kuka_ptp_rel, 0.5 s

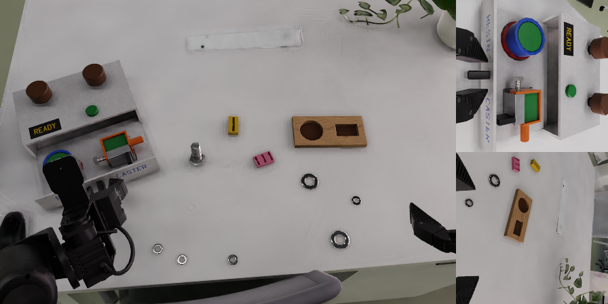R joints 29 -11 -34 -156 -5 68 43, 371 -338 136, 78 22 -59, 29 -96 2, 108. L joints 1 21 2 -127 78 62 72, 464 262 46, 61 20 -76, 31 -95 0, 37. Camera 147 37 767, 47 -4 -88, -8 -100 0

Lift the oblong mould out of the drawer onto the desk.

L: PTP_REL {A1 0.16, A2 1.08, A3 3.15, A4 -4.25, A5 9.84, A6 5.00, A7 5.67}
L: GRIP(36.9)
